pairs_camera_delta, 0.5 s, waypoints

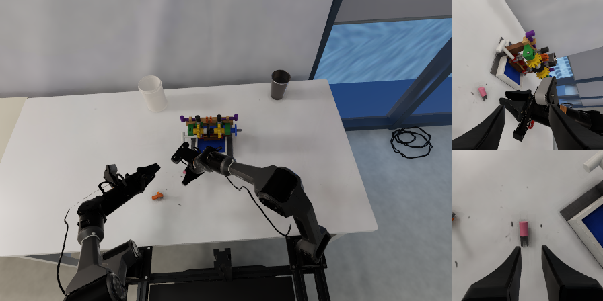R -128 71 1001, -33 20 92, 55 -75 36, 23. L -242 70 858, 55 -47 69, 47 -52 -72, 53. Camera 979, -3 -49 -87

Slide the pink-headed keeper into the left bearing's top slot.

R: position x=+25 y=+19 z=+12 rotation rx=+14.9 ry=-20.3 rz=+10.5 grip=+8 | L: position x=+0 y=+0 z=+0
